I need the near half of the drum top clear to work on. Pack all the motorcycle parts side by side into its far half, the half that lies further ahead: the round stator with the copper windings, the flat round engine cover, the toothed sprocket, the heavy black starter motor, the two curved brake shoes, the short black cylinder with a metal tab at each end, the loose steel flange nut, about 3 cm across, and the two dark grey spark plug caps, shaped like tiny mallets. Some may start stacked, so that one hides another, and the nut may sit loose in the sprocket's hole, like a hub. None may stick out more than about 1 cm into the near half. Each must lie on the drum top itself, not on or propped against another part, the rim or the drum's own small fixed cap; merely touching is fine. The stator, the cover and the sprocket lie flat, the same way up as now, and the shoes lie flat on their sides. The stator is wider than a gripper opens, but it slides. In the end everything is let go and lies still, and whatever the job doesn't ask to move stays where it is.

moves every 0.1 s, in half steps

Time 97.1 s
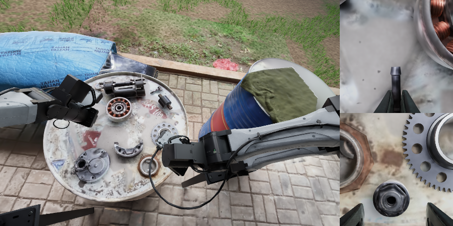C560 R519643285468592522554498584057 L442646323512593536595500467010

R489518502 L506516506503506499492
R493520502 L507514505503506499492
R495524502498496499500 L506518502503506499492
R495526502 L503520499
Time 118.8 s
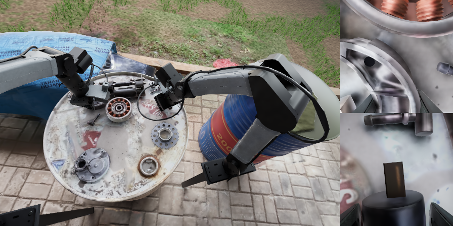C560 R513649348479592533584500554063 L438649339519598499499499400035

hold
hold
hold
R500500500500498500460 L498498499499498502516
R500500500500498500460 L498498499499498502516
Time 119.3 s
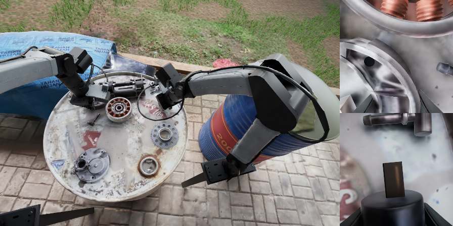C560 R513649348479592534584499554047 L439649338519598498499498400042

R500500500500498500460 L498498499499498502515
R498500499499498502460 L497498508
R498500499499498502460 L498498512506500502500
L498498512506500500500
L496486511506500500500
L494474511506500500500
L490444509506502502500
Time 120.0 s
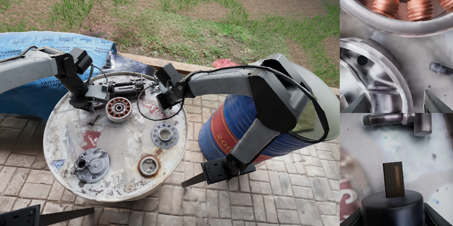C560 R513649348479592533584499554047 L438649337519598497500497400049

L484418509506502502500
L484416509506502502500
L477412500504498501500
L474414489501496503500
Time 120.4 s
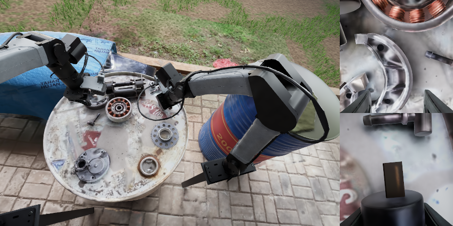C560 R513649348479592533584499554047 L438637338520598500501500400049

L475432487
L488444474499486504500
L497454461499476502500
L502472448499464502500
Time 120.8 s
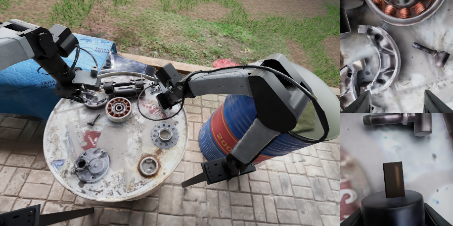C560 R513649348479592533584499554047 L436628334520598500508499400049

L504486442499454502500
L510496448504450501500
L511500457506446500500
L510502461508444501500
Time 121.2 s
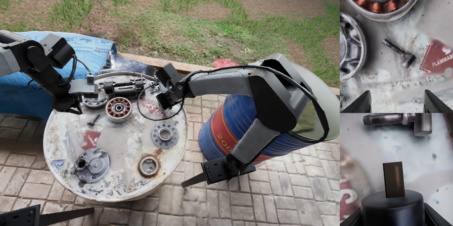C560 R513649348479592533584499554047 L437627321519598502530496405049

L508498465508442501500
L510498465508442501500
L508498465509442499500
R497486503 L507502462508440501500
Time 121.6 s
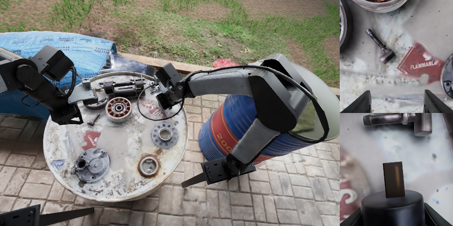C560 R513649348479592533584499554047 L438626312517598507554496416049

R494474506 L507502462508440501500
R494444506 L508500465510442501505
R491414507 L507500469510444501505
R490412511 L502500482508454501500
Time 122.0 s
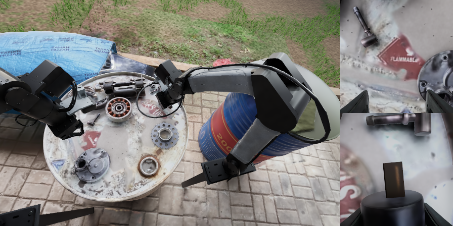C560 R513645347481593530584500554047 L440626302514598511573497431054

R484396503507502505490 L502502484508456501500
R479390493507502505490 L501504479508454501500
R480400491505502504490 L501504479508460503500
R459410483507508505490 L503502473508458503500
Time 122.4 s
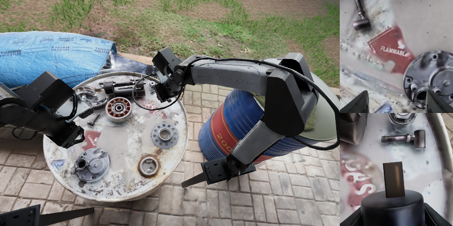C560 R510634348480593530584500554047 L441626296513598514584497446054

R443424475506514502490 L502500471509452503500
R450440478506514502490 L497504478508460503500
R442460484506516502490 L497502480508460503500
R441484486505522498490 L495502483508460503500
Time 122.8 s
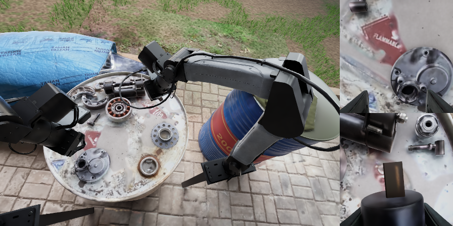C560 R500627343479593532586502552047 L442626290510598517592497462054

R430492488506524496490 L495506477507460505500
R424502481506522500490 L498506463507456505500
R431510484508522503490 L496504456506448506500
R457534495508520501490 L495504454506444506500
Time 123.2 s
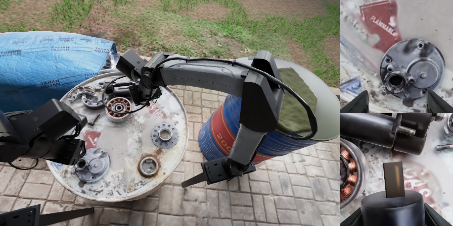C560 R489632339484594531589500546047 L444626282507598520598497479054

R473546505510518501490 L491504459506444506500
R483540513511514504490 L487506472506452506500
R489536513511510506490 L484510479506458506500
R490530511511506506490 L486512486506466506500
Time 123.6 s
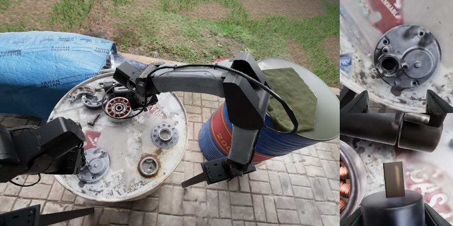C560 R487641339486594532591499542047 L444626276503598520600497499054

R488526511511504504490 L487512489507472509500
R488522511511504504490 L488510492507478509500
R490516511511504504490 L489510496508482507500
R495508507509504503490 L485510501506486508500
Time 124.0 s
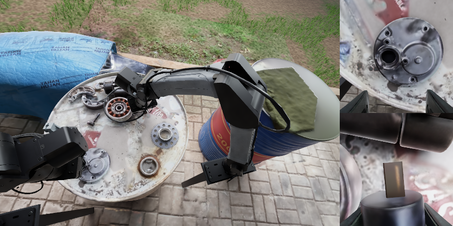C560 R487646339485594532591500542047 L445627273501598521600497509054

R500504506509504503490 L485510505506488508500
R502502505510504501490 L487510508508492507500
R507502505510504501490 L487512506508494507500
R507500505510504501490 L487512506507494509500
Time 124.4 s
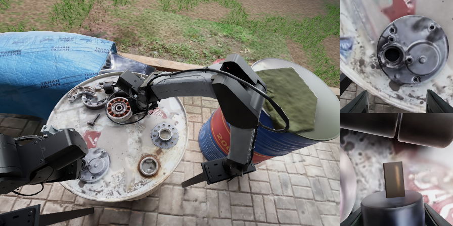C560 R488648339485593533591500542047 L444628272499598520599498513054

R507498505509504503490 L492508510508496507500
R507498505508504501490 L493506513509496505500
R507498505506504500490 L493506513509498505500
R505498504507504498490 L493506513506500506500
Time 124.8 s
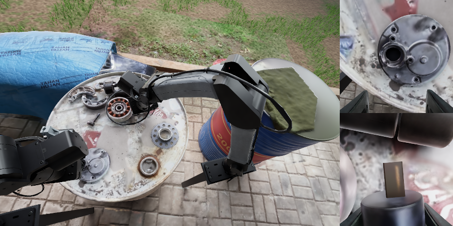C560 R488648339484593533591501542047 L443628272499598520599498514054

R505498504507504498490 L493504513506500506500
R505498504507504498490 L494504511507500505500
R507498505507504498490 L497504508505500504500
R507498505504504499490 L499504504
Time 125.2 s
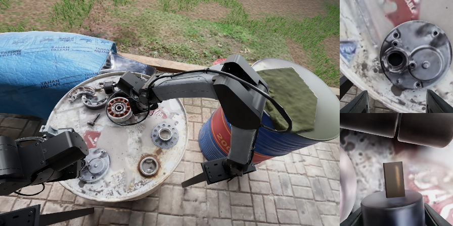C560 R488649339484593534591500542047 L443628273497597523599500515054

R507498505504504499490
R505498504504504499490
R505498504
R505498504
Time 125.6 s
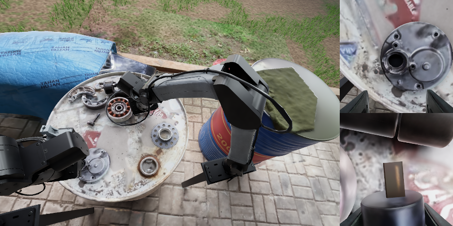C560 R488649339484593534591500542047 L443629273496597524599500514054

R505498504
R503498503
R505498504
R505498504504504499516
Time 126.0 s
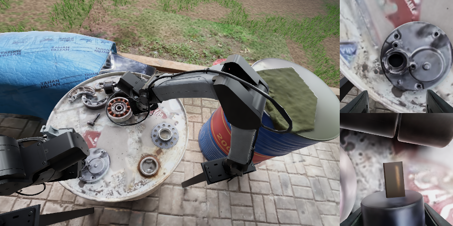C560 R488649339484592534591500542047 L443629273496597524599500514054

R505498504504504499516
R503498503504502499515
R501494503
R499494502
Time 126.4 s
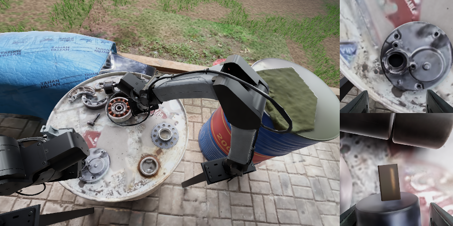C560 R488649339485592537591499540062 L443629273496597524599500515054

R501494498
R502486494
R505478491
R511456481
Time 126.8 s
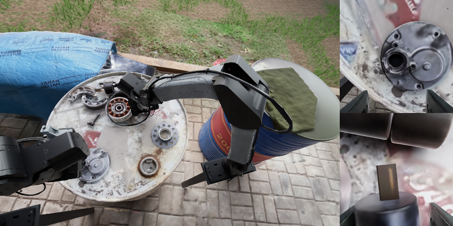C560 R489648339485592537592499540062 L443629273496597524599500515054

R514432471
R519416460
R524412451
R520438462
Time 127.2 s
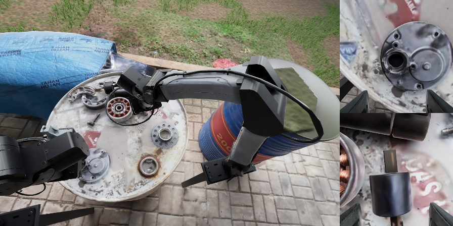C560 R491637335483591538592500540062 L443629273496597524599500515054

R533456454496498494500
R545466446496498494500
R542472449496498494500
R549478441495498496508
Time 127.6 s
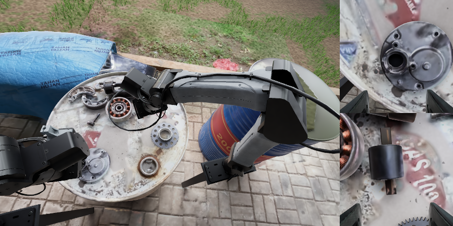C560 R496631328484592537591500541064 L443629273496597524599500515054

R554488438495498496508
R561498435496498494505
R563494431495496496506 L497514508
R560490432497498497505 L495528513
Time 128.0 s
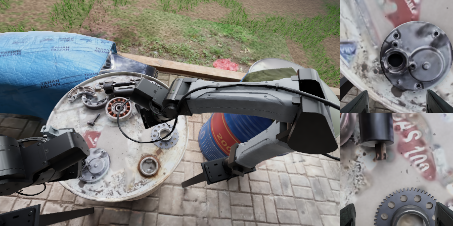C560 R504630318484592535591500542074 L443629274497597524599500515054

R559492436497498497500 L494536517
R555494441 L491552518
R549498452495500496500 L493556519
R544500460496500494500 L498556518
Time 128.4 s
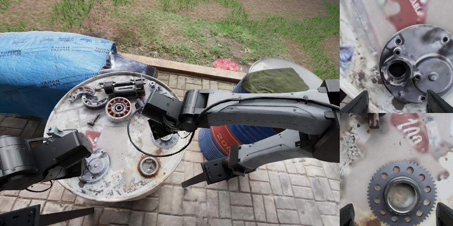C560 R512629310483593534590500543075 L442636275495597523599501516054

R537500467496500494500 L500548517
R532502469498498495500 L503538516
R528502474498498495506 L500532513
R524500481498498495506 L497528509
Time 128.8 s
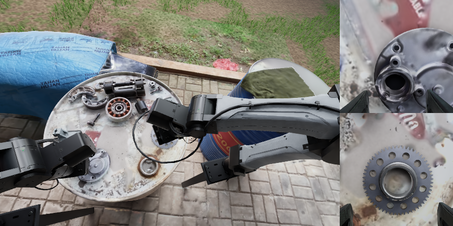C560 R515629306484593533590500544079 L442642277496597523599500515054

R520500486 L495528507
R518500485 L494526504
R519500483 L492526504
R519500483 L492524504
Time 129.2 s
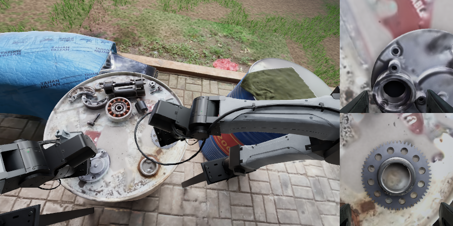C560 R516629304484593532590501544080 L442645277497597523599500515054

R517500489 L492518504
R513500492 L493514502
R511502493 L493510502
R511502493 L491510501
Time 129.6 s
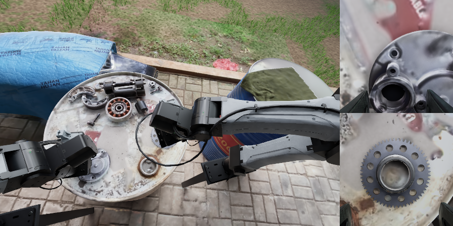C560 R517629304484593532590500544080 L443646277497597524599499515054

R510502495 L489510500
R508500494 L489510500
R505500498 L492508499
L496504501
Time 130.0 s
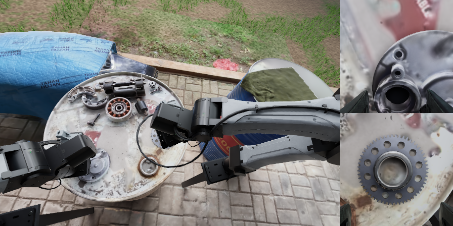C560 R518629303485594532590499544080 L442647277496597524599500514054

hold
hold
hold
hold
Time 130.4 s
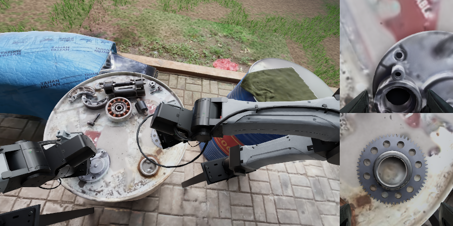C560 R518629303486594532590499544080 L442647278497597524599500514054

L500500500499500502460
L500500500499500502460
L498500499499500502462
L500500500499500502462
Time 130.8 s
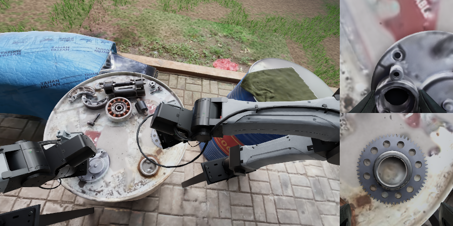C560 R518629303486594532590499544080 L442647278497597524599500514040

L500500500499500502462
L500490500
L501480503
L501454503
L503428503
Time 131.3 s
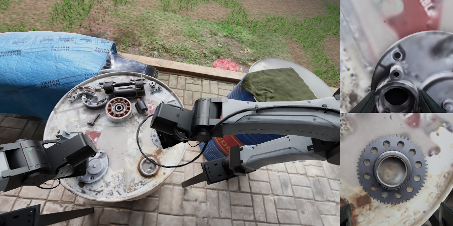C560 R518629303486594532590499544080 L441645277494597521599503514040

L502408513
L499396521505498493490
L480408539505494493490
L464428553504492495490
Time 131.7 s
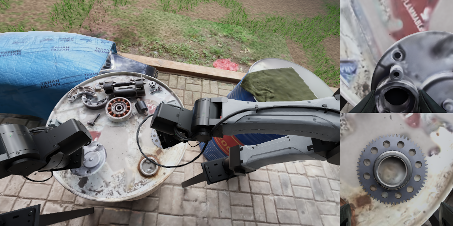C560 R518629303486594532590499544080 L439634282494597522599502517040

L468454542503496497490
L468468548503498497490
L469474557504498495490
L470474572507496492490
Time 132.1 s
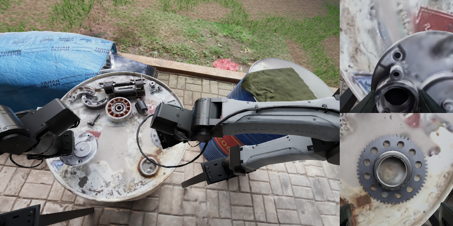C560 R518629303486594532590499544080 L431631289491598519597504523040

L466476583509494493490
L468480584509498493490
L472480584509498493490
L473478588511498493490
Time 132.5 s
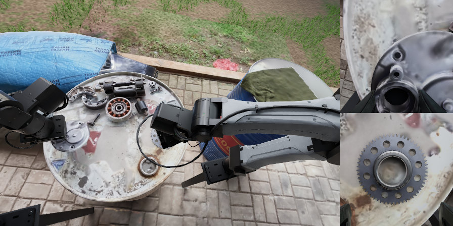C560 R518629303486594532590499544080 L422632299489598517596506529040

L473476592511498493490
L473476594512498491490
R495510507 L470482596513496492490
R493522514 L467488592513496494490
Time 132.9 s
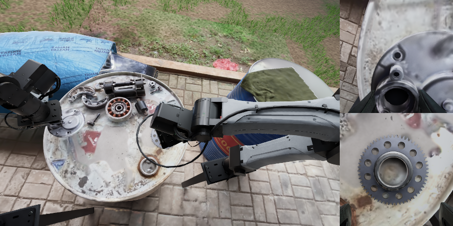C560 R518629303484593532590500544080 L415632311489598516594505533040

R494526517 L476488579513498494490
R493550521 L486508569513500494490
R488564521 L494522559513502494490
R490560518 L502520549513502494490
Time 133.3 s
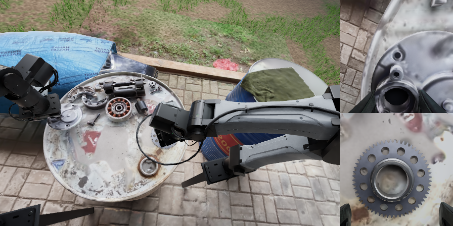C560 R517635306486593533590499543080 L411637318489598515593505535040

R486552514 L506524538513502494490
R485542514 L508522531515502495490
R485544512 L509524522513502494490
R490542509496498499500 L509524522512500496490
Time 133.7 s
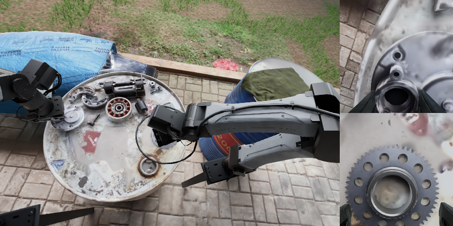C560 R516641308485593533590499543080 L410642319489598516594505535040

R492536506 L509516522512500496490
R495528502 L508506524512500496490
R497528501 L508502520512500496490
R500530500494498498500 L507502515510500495490
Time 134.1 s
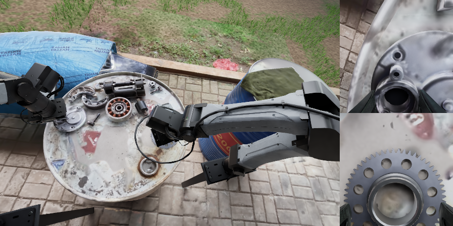C560 R514643309484593534590500543080 L411645320490598517594504535040

R503534499493498495500 L507504511510500495490
R503534497493498495500 L507506509510500497490
R501530496493498495500 L507506509510500497490
R502524494494498498500 L506504506508500496490
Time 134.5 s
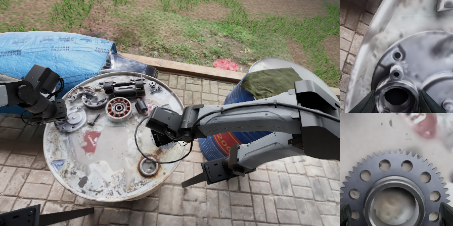C560 R514646310485593534590499543080 L411646320490598519594503535040

R502520494494498498500 L506502506505500498490
R504518495493498495500 L507502505
R504516495493498495500 L505502504
R504516495493498495500 L505502504
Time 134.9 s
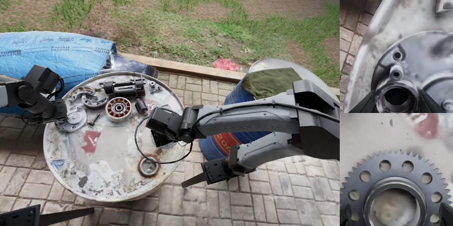C560 R514647310485593534590499543080 L411646320490598519594502535040

R504514495493498495500 L505502504
R504512495494498498500 L505502504
R501508496 L505502504
R501504498 L503500503
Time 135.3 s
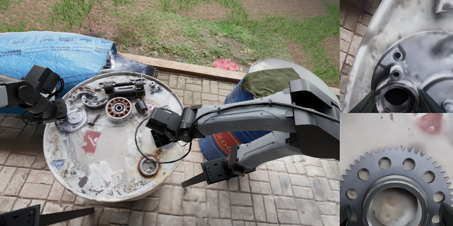C560 R514648309485594531590500544080 L411646321491598520594502535040

L503500503
R503502499
hold
hold
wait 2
